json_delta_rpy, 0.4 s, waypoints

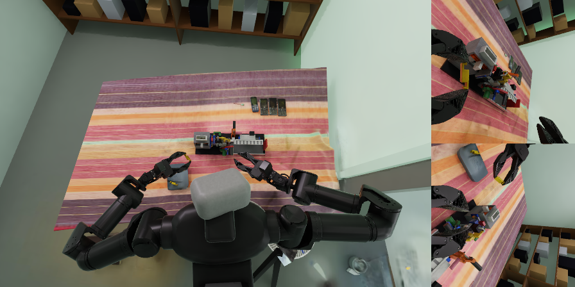R 305 -108 261, 61 67 -44, 75 -66 4, 28. L 334 156 187, 49 -77 -41, -86 -49 -13, 48. Camera 66 0 1286, 30 0 -96, -5 -100 -2

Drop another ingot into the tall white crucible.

{"right": {"position": {"x": 30.9, "y": 28.8, "z": 69.5}, "rotation": {"roll": 5.1, "pitch": 16.9, "yaw": 1.5}}, "left": {"position": {"x": 20.1, "y": -76.2, "z": 48.9}, "rotation": {"roll": -14.1, "pitch": -10.9, "yaw": 6.0}, "grip": 0.05}}
